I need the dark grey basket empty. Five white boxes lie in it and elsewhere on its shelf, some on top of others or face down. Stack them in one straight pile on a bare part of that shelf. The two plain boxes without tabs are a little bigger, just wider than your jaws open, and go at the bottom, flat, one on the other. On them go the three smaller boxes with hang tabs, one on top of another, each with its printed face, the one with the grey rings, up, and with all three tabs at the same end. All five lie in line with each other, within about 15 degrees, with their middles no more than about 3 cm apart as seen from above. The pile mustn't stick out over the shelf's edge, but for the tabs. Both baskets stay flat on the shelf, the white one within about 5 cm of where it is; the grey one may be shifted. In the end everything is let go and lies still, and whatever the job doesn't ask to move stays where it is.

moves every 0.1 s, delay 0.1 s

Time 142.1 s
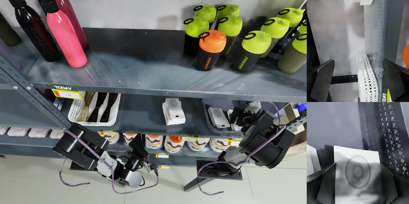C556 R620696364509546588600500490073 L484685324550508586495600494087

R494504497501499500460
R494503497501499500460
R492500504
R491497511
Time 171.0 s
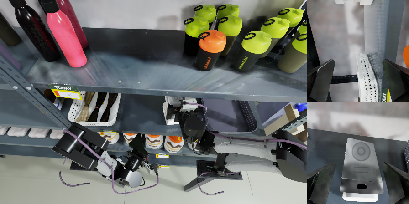C556 R529653356486501599599501514086 L484685324550508586495600494087

R513497484502503498500
R512502485501503496500
R511502484500502496500
R511505486500502495500
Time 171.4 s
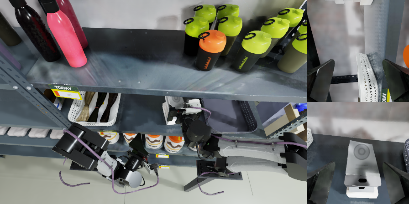C556 R529649351487497599599504513086 L484685324550508586495600494087

R511508491499502494500
R510509492499502493500
R509509491499501493500
R508507488499500494500
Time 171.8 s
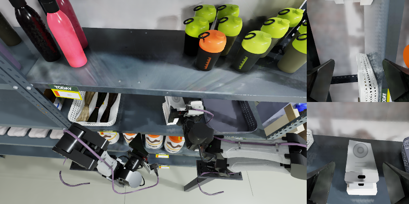C556 R530648349488498599599504512086 L484685324550508586495600494087

R508506488500501494500
R508507491500501494500
R507509495500501493500
R507509497500501494500
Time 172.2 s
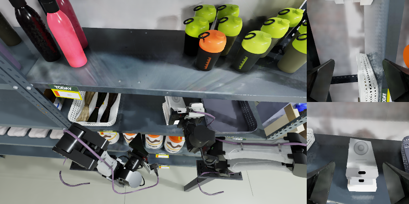C556 R531648347488498599599504512086 L484685324550508586495600494087

R507509497500501494500
R506509497499500495500
R506509497499500495500
R505508497500500495500
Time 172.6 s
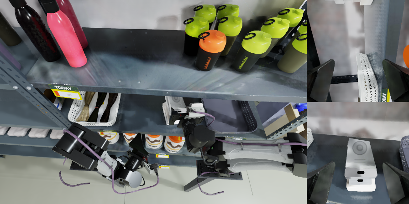C556 R531648347489498599599503511086 L484685324550508586495600494087

R505508497500500495500
R504508497500500496500
R504508497500500496500
R504508497500500496500
R504508497500500496500
R504507497500500496500
R504508497500499496500
R504507498500499496500
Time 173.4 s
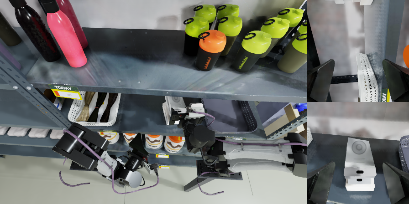C556 R531648347489498599599503511086 L484685324550508586495600494087

R504507498500500496500
R504507498500500496500
R504507498500500496500
R503507498500499496500
R503507498500499496500
R503507498500499496500
R503507498500499497500
R503507498500499497500
R502506498
R502504498
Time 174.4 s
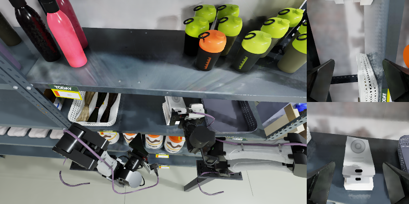C556 R532649347489498599599501511086 L484685324550508586495600494087

R502504498
R502504498
R501504498
R501504498
R501504499
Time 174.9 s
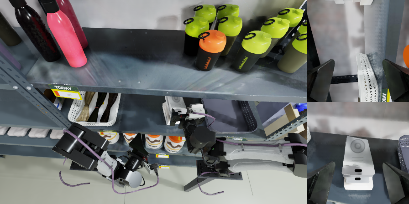C556 R532649346489498599599501511086 L484685324550508586495600494087

R501503499
R501503499
R501502499
R501502499
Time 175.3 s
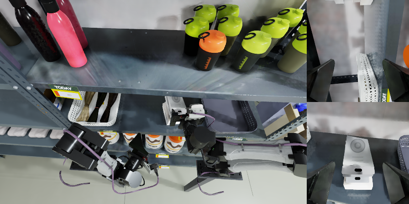C556 R532649346489498599599501511086 L484685324550508586495600494087

R501502499
R500503499
